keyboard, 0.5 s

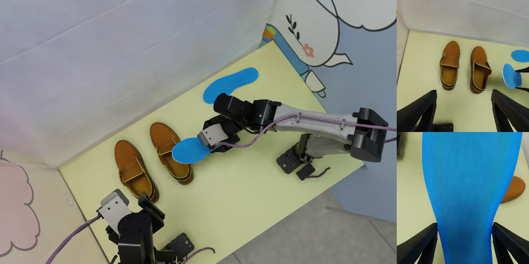R 35 896 109, -61 70 -37, -53 -1 85, 60. L -151 676 -67, -25 79 56, 79 -17 59, 60. Camera 1051, 0 99 16, 100 0 0

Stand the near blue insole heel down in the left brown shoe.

R> a51 r29 s23 k6 j8 x3 L> x1
